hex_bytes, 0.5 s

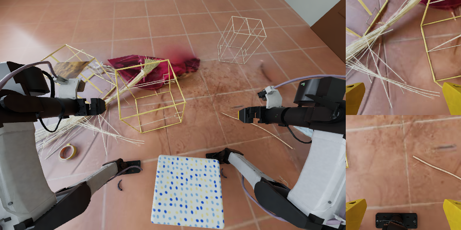R 366 394 166, -5 90 44, 100 1 9, 94. L -341 386 187, -4 88 47, 100 2 6, 94. Camera 690, 3 93 36, 100 -3 0

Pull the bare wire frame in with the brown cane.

7DC89698674A79FB15000800800800800800800000
